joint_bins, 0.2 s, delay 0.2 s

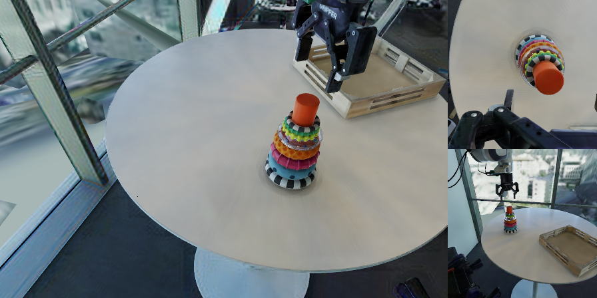R joints 20 11 -3 -114 1 126 118, 572 178 242, 3 2 -100, 98 -18 2, 88. Camera 285 501 500, 61 -34 -72, -49 -87 0

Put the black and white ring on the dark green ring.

128 128 128 128 128 128 128 254
